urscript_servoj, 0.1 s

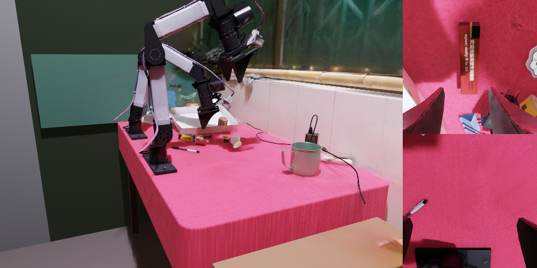R joints -11 86 111 -88 -5 -10, 273 -275 300, 45 0 -89, -1 -100 0, 87. L joints -33 103 74 -48 -3 -10, 293 45 59, 22 -9 -97, -38 -92 0, 36. Camera -227 -1187 357, 37 90 -25, 93 -38 0
servoj([-0.1982, 1.4994, 1.9305, -1.5376, -0.0910, -0.1688]) # right
rq_move(0) # right
servoj([-0.5681, 1.7978, 1.2937, -0.8295, -0.0459, -0.1664]) # left
rq_move(150) # left

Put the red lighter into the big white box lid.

servoj([-0.5790, 1.8200, 1.2332, -0.7417, -0.0533, -0.1578]) # left
rq_move(151) # left
